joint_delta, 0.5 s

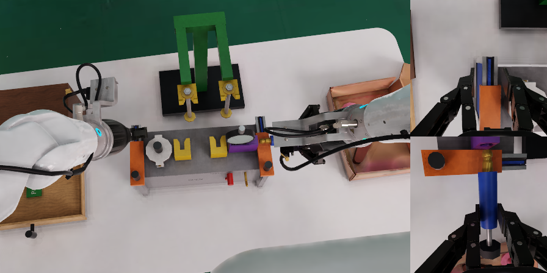R joints 120 -58 -110 65 -78 -52 29, 530 -191 160, 26 19 -95, 97 -1 26, 23. L joints -124 68 127 -69 87 39 -143, 573 164 151, 38 -12 -92, 0 -99 14, 36. Camera 253 27 980, 34 -3 -94, -8 -100 0

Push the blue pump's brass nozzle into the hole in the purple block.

R499503500504499504501477 L531506472531509508521464
